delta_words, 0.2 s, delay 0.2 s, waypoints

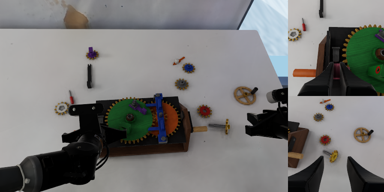R 315 485 241, -14 75 64, 98 0 22, 39. L -119 569 239, -4 77 64, 100 0 7, 10. Camera 683, 2 85 52, 100 -2 0

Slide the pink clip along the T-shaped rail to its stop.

R right 0 tipaway 0 open 1 L left 1 away 2 tipnear 1 ccw 1 close 10
